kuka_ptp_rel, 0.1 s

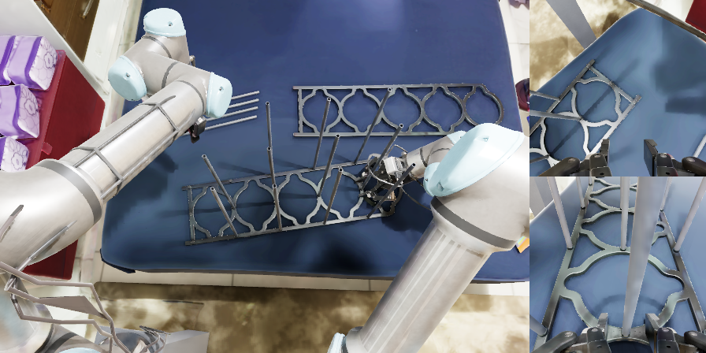R joints 66 -39 105 -127 -58 44, 537 -238 22, -17 65 -74, 97 25 0, 43. L joints 73 -61 92 -104 -95 20, 566 247 241, -30 1 -95, 57 81 -17, 39. Camera 157 -40 1104, 34 9 -94, 11 -99 -5

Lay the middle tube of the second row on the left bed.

R: GRIP(41.7)
L: PTP_REL {A1 -1.74, A2 0.19, A3 -2.21, A4 5.24, A5 -0.31, A6 -3.58}
L: GRIP(41.3)
